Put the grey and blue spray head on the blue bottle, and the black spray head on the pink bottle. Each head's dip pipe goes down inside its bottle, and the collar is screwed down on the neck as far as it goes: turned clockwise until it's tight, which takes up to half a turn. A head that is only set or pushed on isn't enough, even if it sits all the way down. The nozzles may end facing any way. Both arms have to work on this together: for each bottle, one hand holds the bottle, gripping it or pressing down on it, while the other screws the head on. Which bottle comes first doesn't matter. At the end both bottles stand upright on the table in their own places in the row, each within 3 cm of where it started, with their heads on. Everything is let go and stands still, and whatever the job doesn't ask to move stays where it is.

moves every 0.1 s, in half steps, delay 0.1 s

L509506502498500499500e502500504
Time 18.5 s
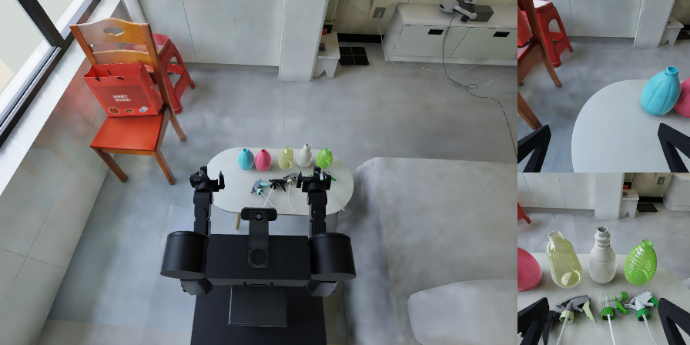C560 R560766406504536593600498497099e566779289 L443767408501536593600500499100e431780292

R503504500 L534532505489500494500e507502510
R506504499 L571558509481502488500e516502522
R503504500 L613578510474504485500e527504538
L642588505468504486500e535504549
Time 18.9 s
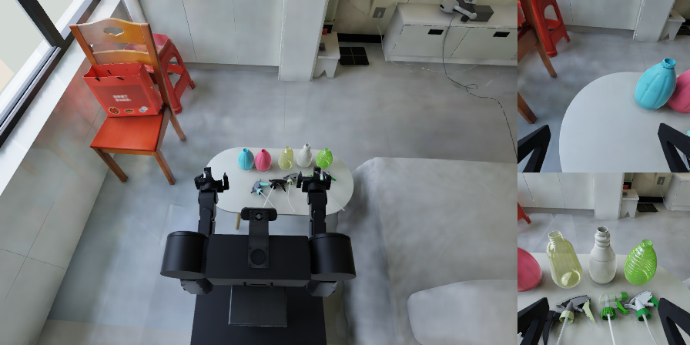C560 R560766406504536593600498497099e566779289 L453776408502546589600492501100e433780296

L660588494467506487500e540504553
L665588478466508492500e543502553
L658582464468508499500e544500551
L641570457473508502500e542498547
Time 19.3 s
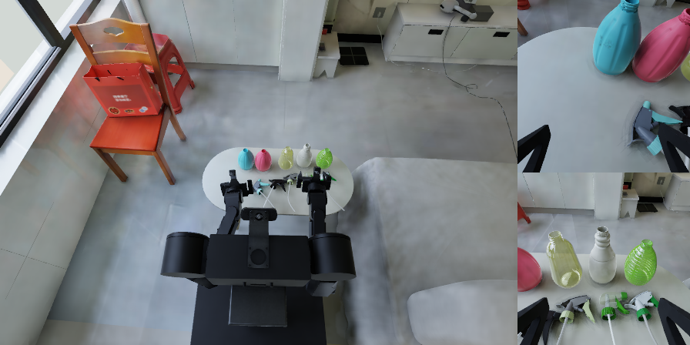C560 R560766406504536593600498497099e566779289 L482793404507565575599485504100e440780304

L618554457478508503500e537496541
L587538465484506505500e530496533
L552522482492504507500e520496523
L524510495e510498513
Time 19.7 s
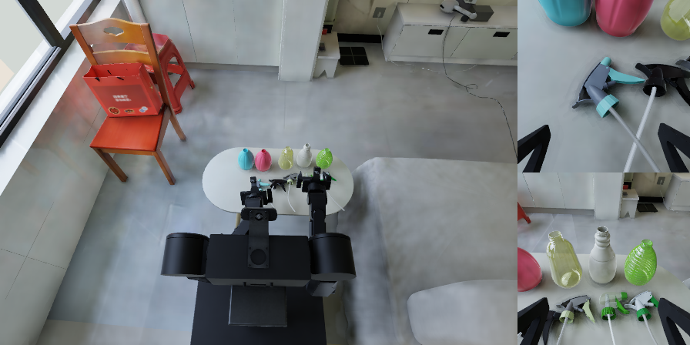C560 R560766406504536593600498497099e566779289 L499801396508574566599487503100e446780310

L506504502
L502500504
L504500505
L502500504
L504500505
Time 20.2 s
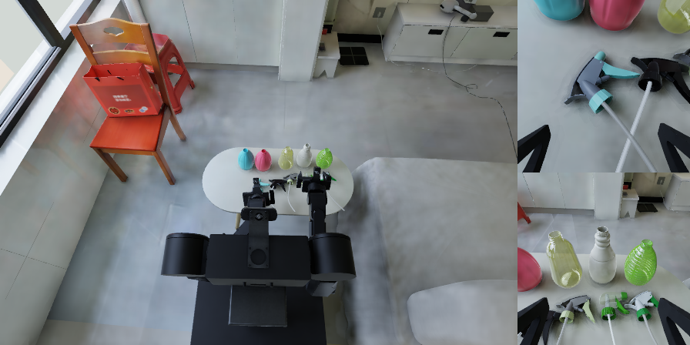C560 R560766406504536593600498497099e566779289 L500802396508575566599488502100e447780311

L503498502
hold
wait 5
L499504504498498499491
L501508508498496499491
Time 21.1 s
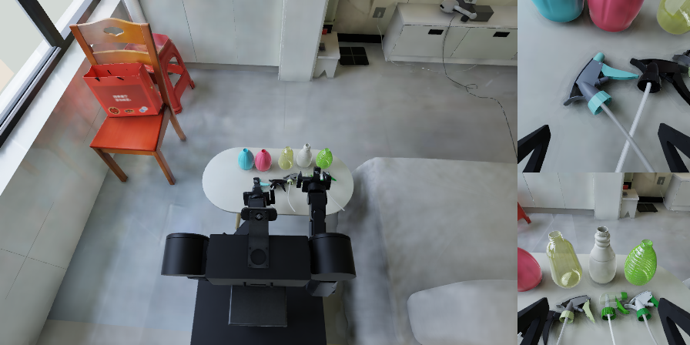C560 R560766406504536593600498497099e566779289 L500802396507575566599488502095e448780311

L501518516496490499469
L499526517494486498474
L497532523491484498471e513492535
L495538524488482499487e511490541
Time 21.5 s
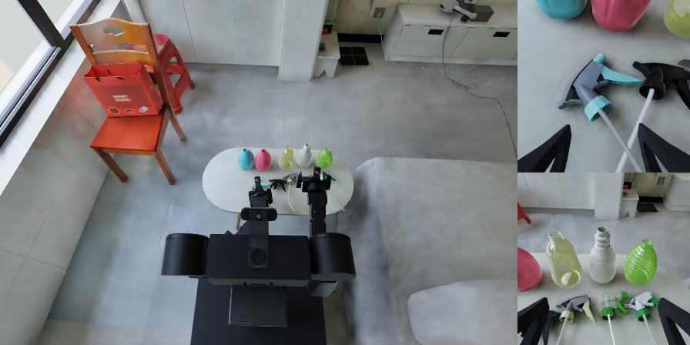C560 R560766406504536593600498497099e566779289 L501806399503577563598486513055e452779314

L493536530493484502493
L496544522488480499500
L496540512488484499500e517490528
L493528512491490498500e501490531
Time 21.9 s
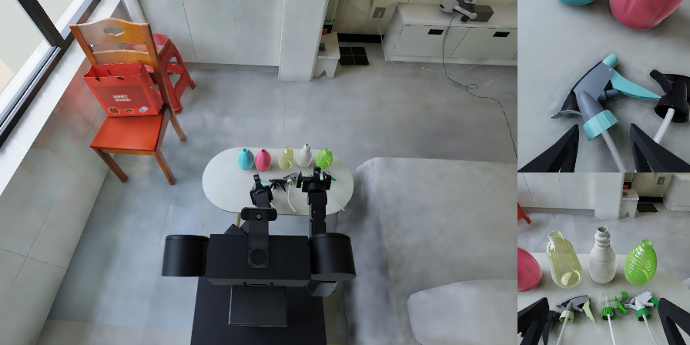C560 R560766406504536593600498497099e566779289 L502813403497581558596486525047e456777320

L490508513
L490508503
L490508497
L491506498
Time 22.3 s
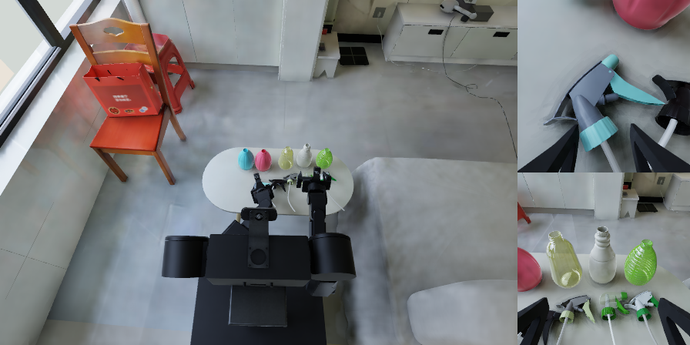C560 R560766406504536593600498497099e566779289 L502813405496581558596486526047e457776323

L491506498
L491506498
L491506498
L491506498
L494504498
L497504498
hold
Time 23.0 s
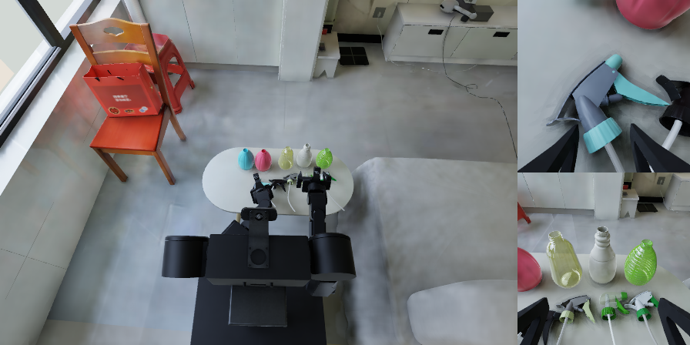C560 R560766406504536593600498497099e566779289 L501813405496581558596487526047e456776323

hold
hold
R490498500501494498500 L498502499500500500469
R480496500502488497500 L498502499500500500469
R464492501506474495492 L500498500502502501482
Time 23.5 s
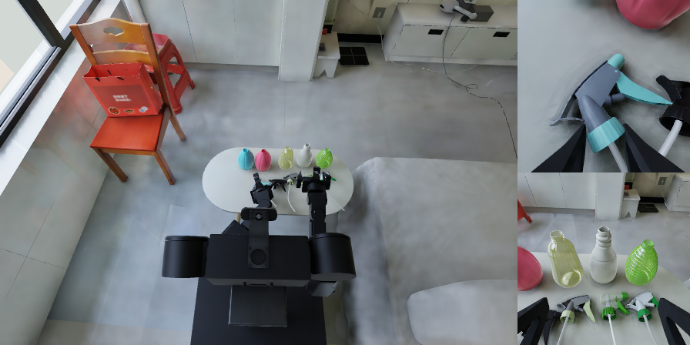C560 R558766406501536593600498500099e568779289 L501813405496581558596487526033e455776324

R450490502509464492492 L500494500502502501484e482496517
R449494501507462488490 L500458497510520503484e445496519
R443496502506462489494 L501426496518540506484
R445498503507462488490 L494410501530550503490
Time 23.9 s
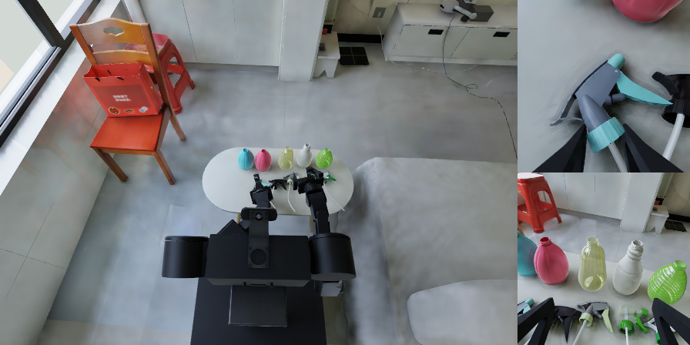C560 R546764405477530593596491527085e576777291 L500809404501580560599489513033e447775325

R447492507508462489493 L500412503533554500490
R447494507508462489490 L490432503533558503490
R447496507507462490494 L485442506534564505490
R447498507506462489490 L476448509537556513490
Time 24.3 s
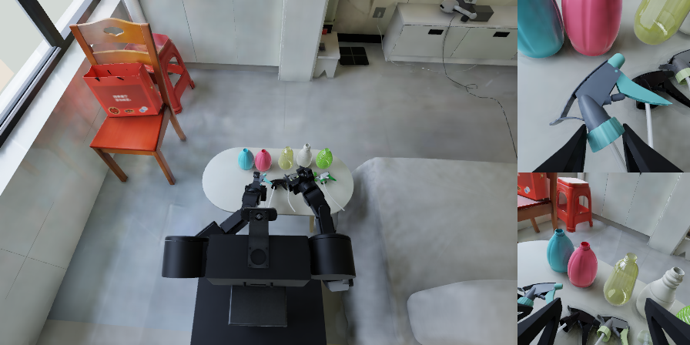C560 R533761405453526584584482552072e584774297 L499798404529566569594493467033e426772327

R450496510508462489493 L474440521544548518490
R448494508507462490490 L485442516549540525490
R450498510506464489494 L483446512554532531490
R448496508508462489490 L488456506551528532490
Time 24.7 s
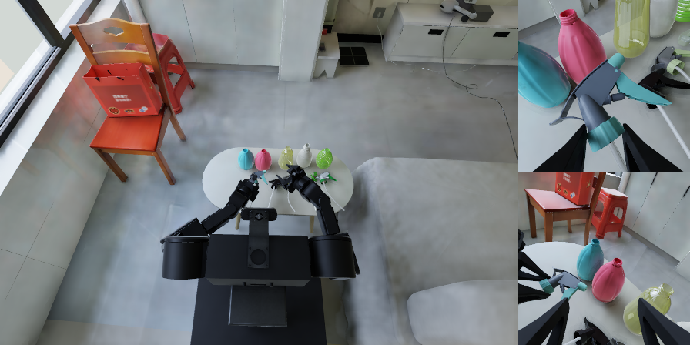C560 R521759405433525570564472572059e590769308 L493789407540547579579525445033e409764330

R448496508508462489493 L488456506555524534490
R452498511506464489490 L488454509556522532490
R450498510506464489494 L488458509553522533490
R452496511506464489490 L483460512555522534490
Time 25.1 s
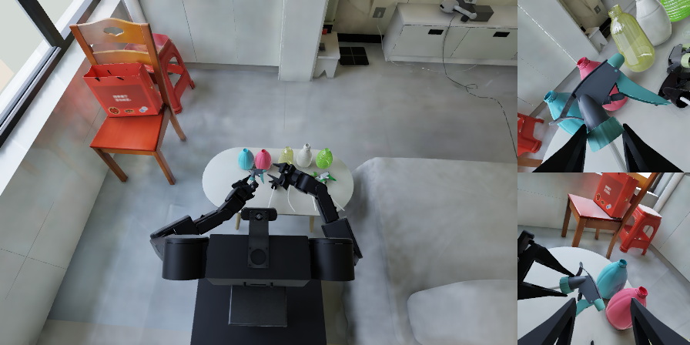C560 R509757405417526549539464585045e592764321 L491780408546523586559565452033e401758333

R453498512507464488493 L480460513556522535490
R465500513504474491494 L476468515555518537490
R476502512502484494500 L477468513553518536490
R488506506500492497500 L479468514553520536490
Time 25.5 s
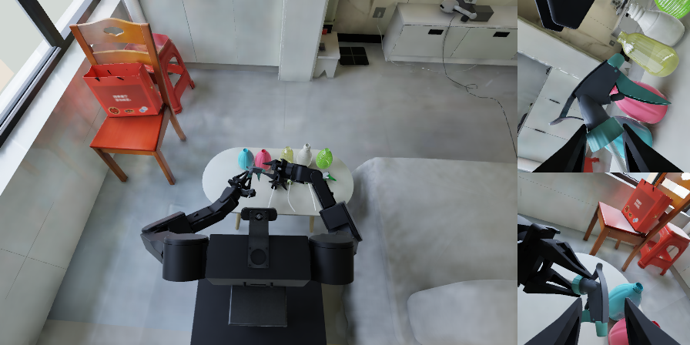C560 R502756405410529533519458589037e592759333 L487771409556499583533592478033e395751336

R494504505 L477466517553520536490
R496502505 L475466519555518534490
R496500505 L475466519556518535490
R496502505 L475468519553516536490
